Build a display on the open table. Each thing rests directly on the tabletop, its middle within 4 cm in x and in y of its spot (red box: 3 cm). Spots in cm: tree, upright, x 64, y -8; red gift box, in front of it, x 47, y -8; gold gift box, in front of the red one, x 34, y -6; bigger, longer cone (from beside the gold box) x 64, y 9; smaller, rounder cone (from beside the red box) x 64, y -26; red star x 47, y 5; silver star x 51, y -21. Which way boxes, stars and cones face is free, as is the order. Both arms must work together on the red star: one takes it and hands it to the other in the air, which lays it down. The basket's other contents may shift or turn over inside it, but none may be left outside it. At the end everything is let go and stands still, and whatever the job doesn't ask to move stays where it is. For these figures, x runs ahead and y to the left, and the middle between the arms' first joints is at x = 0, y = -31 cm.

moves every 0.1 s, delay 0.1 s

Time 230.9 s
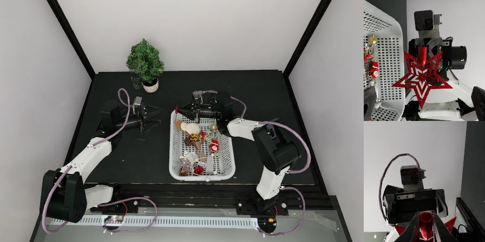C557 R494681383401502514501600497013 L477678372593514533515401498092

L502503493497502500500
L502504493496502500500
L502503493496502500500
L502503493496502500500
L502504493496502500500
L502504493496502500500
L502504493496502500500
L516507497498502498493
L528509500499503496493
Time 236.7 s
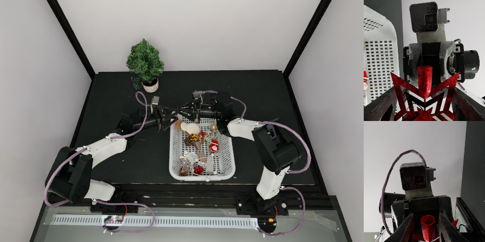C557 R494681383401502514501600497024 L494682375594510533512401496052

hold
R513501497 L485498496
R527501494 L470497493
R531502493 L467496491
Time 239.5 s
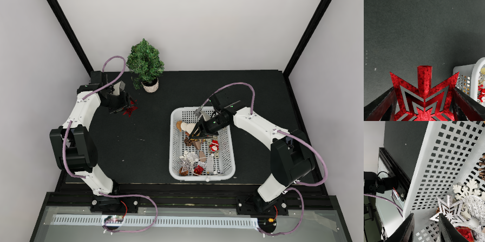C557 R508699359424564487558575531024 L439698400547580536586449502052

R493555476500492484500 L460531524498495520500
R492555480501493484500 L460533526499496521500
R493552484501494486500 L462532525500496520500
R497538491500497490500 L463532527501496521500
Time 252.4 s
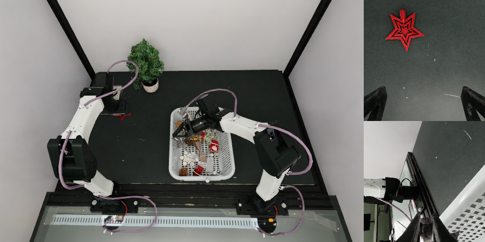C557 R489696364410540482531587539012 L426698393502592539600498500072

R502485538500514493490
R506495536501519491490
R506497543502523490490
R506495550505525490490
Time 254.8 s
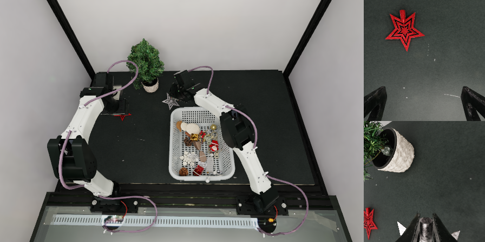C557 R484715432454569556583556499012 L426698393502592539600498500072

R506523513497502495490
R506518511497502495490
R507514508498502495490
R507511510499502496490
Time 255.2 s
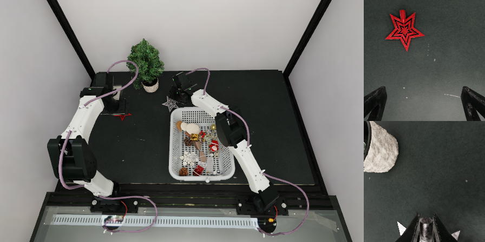C557 R483724435456573553585553496012 L426698393502592539600498500072

R508511508499501496490
R508511507499501495490
R508507507499501496490
R507506506500502496490
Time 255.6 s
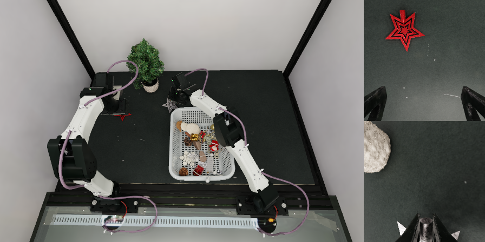C557 R483728436458575551585552495012 L426698393502592539600498500072

R507505504500502496490
R506506502501502496490
R506505503501502497490
R507504505501502497490
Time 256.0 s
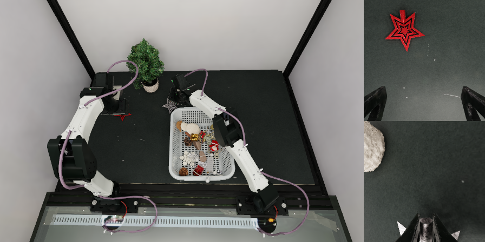C557 R483729436459576550586550494012 L426698393502592539600498500072

R507504505501502497490
R507503505501502497490
R507503505501502497490
R507501505501502498490
R507500505502502498490
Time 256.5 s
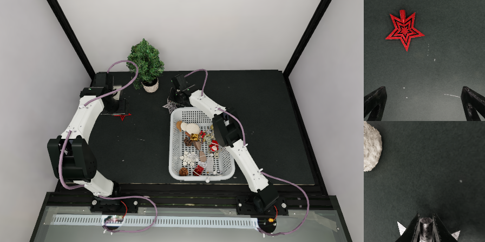C557 R483730436459577550586550494012 L426698393502592539600498500072

R507500505502502498490
R507500505502502498490
R506499506502502498490
R506498506502502498490
R506498506502502498490
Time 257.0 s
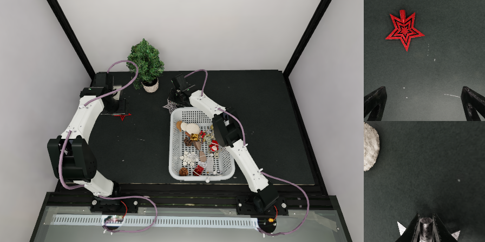C557 R484731436460577550587549493012 L426698393502592539600498500072

R505498505
R505498505
R504498505
R504498505
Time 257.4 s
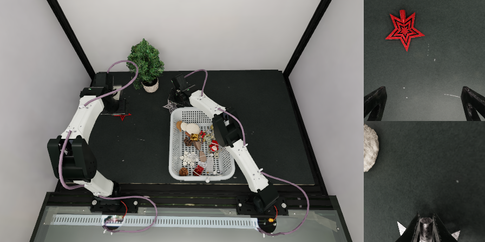C557 R484731436461577550587549493012 L426698393502592539600498500072

R504498505
R504498505
R504498505
R504498505
R504498505
R504498505
R503498504
R502498503
R502499502
R502499502
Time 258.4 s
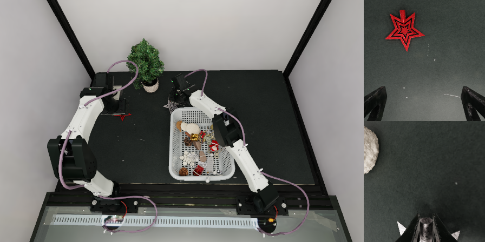C557 R484730436462577551587548493012 L426698393502592539600498500072

R501499502
R501499502
R501499502
R502499502
R501499502
R501499502
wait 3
R502501500
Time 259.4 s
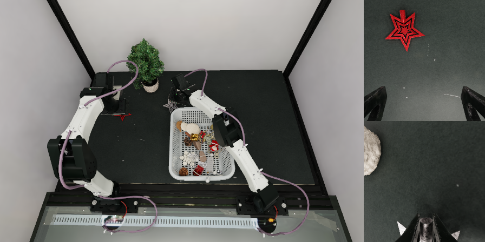C557 R484730437462576552587549493012 L426698393502592539600498500072

R501501500
R501501499500500500515 L500500500500500500493
R501501499500500500515 L500500500500500500493
R501501500500500500514 L500500500500500500486
L500500500500500500486
L500500500500500500486
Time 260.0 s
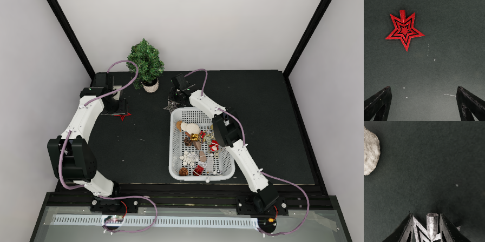C557 R484730437462577552587549493026 L426698393502592539600498500059

L500500500500500500486
L500500500500500500486
L500500500500500500486
L500500500500500500486
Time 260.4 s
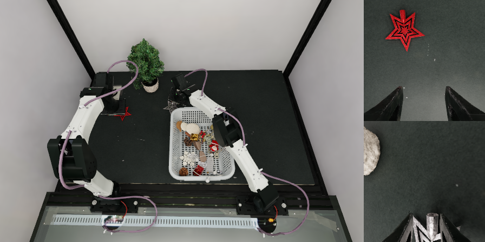C557 R484730437462577552587549493026 L426698393502592539600498500038

L500500500500500500490
L500500500500500500495
hold
R499498500
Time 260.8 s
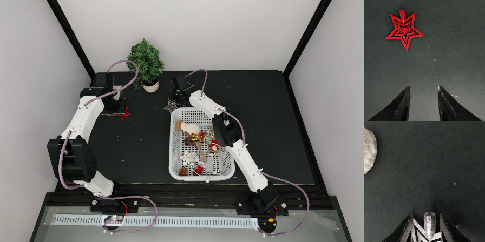C557 R485731436462577551587548492026 L427698393502592539600498500027

R499497501
R499496501
R499494502
R498479503504500502500
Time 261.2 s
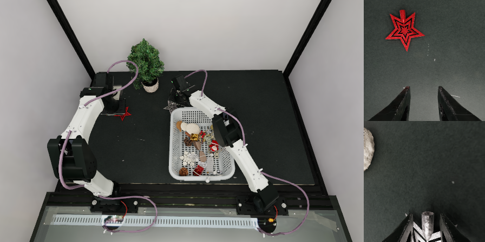C557 R485732436462578551588548492026 L427698393502592539600498500027

R497464504506500503500
R497461504506500504500
R501445503508499504500 L511499494499503500500
R505431502510499504500 L522498489499506500500
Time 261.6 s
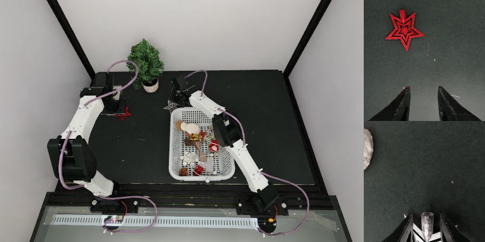C557 R485732436462578551588548492026 L427698393502592539600498499027

R507421500512498504500 L530497484499508500500
R504428503511499505500 L521497486499506500500
R513437499510498501500 L522494483499505500500
R522449493508497498500 L525494481499505500500
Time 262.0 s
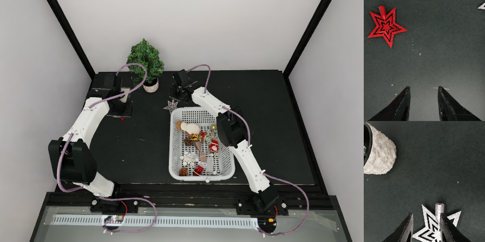C557 R486718435460574554587549496026 L435698390506593537599498490027

R532456486506497493500 L535495477498508500500
R525457490507497495500 L528496481499506500500
R525450492509497496500 L525496481499505501500
R528451488508496494500 L525497480499505501500
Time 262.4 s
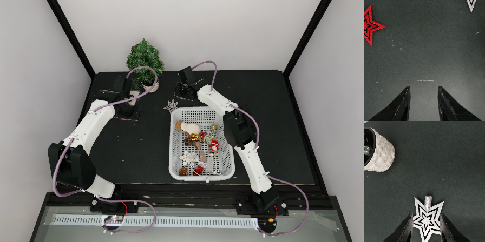C557 R494712431463575555590544499026 L446696384510593536598497480027

R533454483507496492500 L532496477498507501500
R526459488506497494500 L525496482499505501500
R529461486506497494500 L524496482499504501500
R532466483505496492500 L524496482499504501500
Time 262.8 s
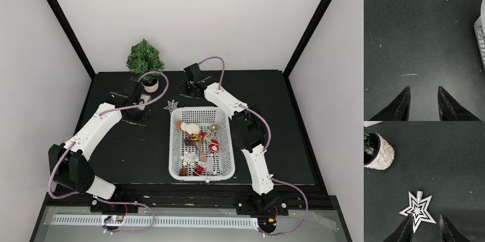C557 R501703428466574558592539505026 L456696378513594533596497471027

R539470478504495490500 L531495479499506501500
R530470484504497493500 L525495483499505501500
R532469485503501495500 L524494484500504501500
R533472483500505498500 L525493485500504501500
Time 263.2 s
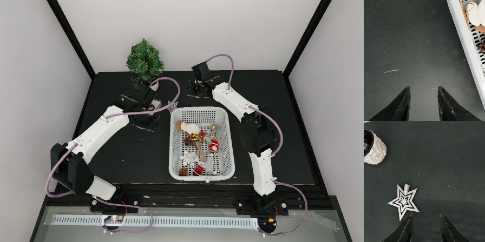C557 R511698424470575559594532508026 L465697372515595529592497462027

R540477478497508498500 L533493483500506500500
R530480481497506499500 L527492488500505500500
R534479482497509501500 L528494489498502500500
R536482480495512502500 L529497489494500502500
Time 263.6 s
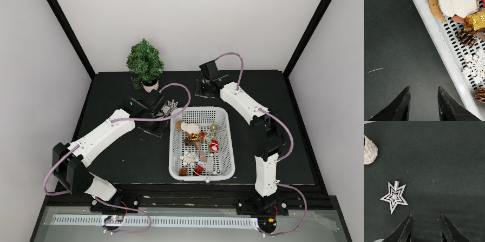C557 R520694420474577559596529503026 L474696365517595527589497454027

R542485475493515503500 L536499485492501502500
R533485480494513503500 L528500487493501502500
R535485480495514503500 L527501485492500502500
R535487478494514503500 L528500483491500502500
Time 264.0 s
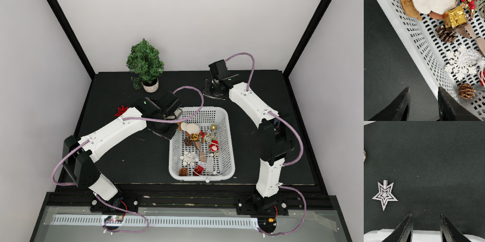C557 R530692416480579558595530491026 L484696361516597521587496450027

R542491474492516503500 L537500480490501502500
R532490478494512503500 L530502483491501501500
R535490479495514503500 L528504481490501501500
R535491478494514504500 L529503481489501502500
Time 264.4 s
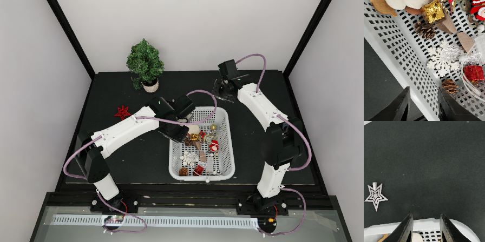C557 R541691411485582555593531479026 L494697356514598514585495447027

R540494475492516504500 L537503478489502502500
R530492478494513503500 L532504481490502501500
R532492477494513504500 L528509478489502502500
R532493475493513504500 L527511478488501502500
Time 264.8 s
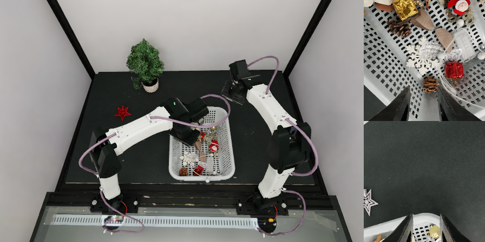C557 R551690408491584553588532466026 L504698351513599505583492444027

R537494472492515504500 L534512477487502502500
R529494477493512504500 L528511480489502502500
R528494477493512504500 L521520479488501505500
R527496476492512505500 L514527481489499509500
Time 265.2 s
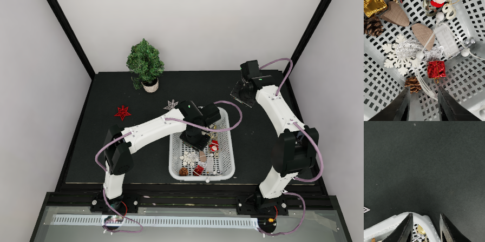C557 R562689403496587550583531453026 L513702346511599496581488442027

R528496474492513505500 L514533482489499511500
R523495476493510505500 L512529484490499509500
R513495480495507504500 L506526486491499508500
R501495485497503504500 L501520490493498507500
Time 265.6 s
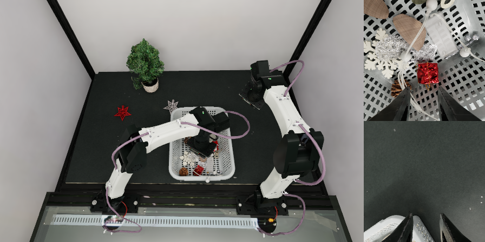C557 R571689400500589546577530443026 L517712341502599488581491442027

R496496488497502503500 L500517493495497506500
R495496489498501503500 L500519493495498506500
R496496489498501503500 L500517493495498506500
R496495490498501503500 L500516493495499505500
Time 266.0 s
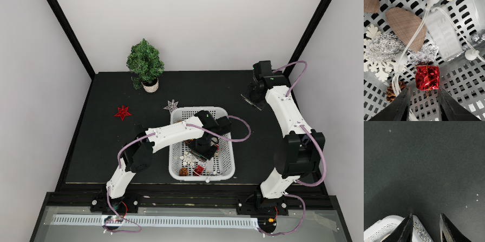C557 R572689399500589545576529442026 L517717340497599484582493443027

R495495490498501503500 L500514494495498504500
R496495490498501503500 L500513494496498504500
R496495491499501503500 L498507494497499503500
R496494491499501503500 L497503495498499503500
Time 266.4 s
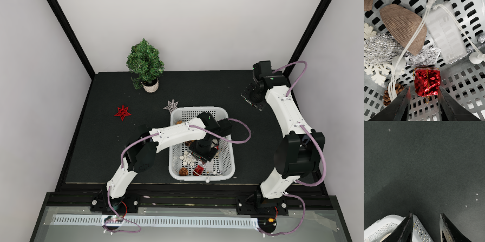C557 R572690399500590544576529442026 L517720339495598483582495444027

R496495491499501503500 L496501495498499503500
R496494491499501503500 L496501496498499503500
R496494491499501503500 L496501496498499503500
R496494491499501503500 L497501496498499503500
R496494491499501503500 L497501496498499503500
R496494491499501503500 L497501496498499502500
R496495492 L497501497498499502500
R497497494 L497501497498499502500
R498499497 L497501496498499503500
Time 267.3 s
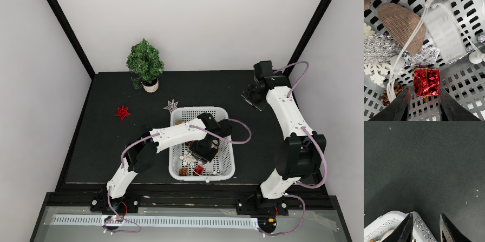C557 R571688397498590544575531441026 L517720339495598483582495444027

R498501498 L497501496498499503500
R498502499 L496501496498499503500
R499501499 L497501497498499502500
R499501500 L497501497498499502500
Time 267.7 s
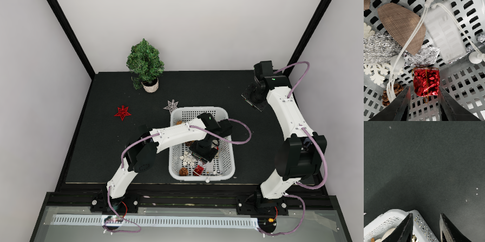C557 R571688396498590544574531441026 L517720339495598483582495444027

L497502497498499502500
L497501497498499503500
L496501496498499503500
L496501496498499503500
L497501497498499502500
L497500489497498502519
L496498480496498502519
L495505479496498502512
L495510482497498502500
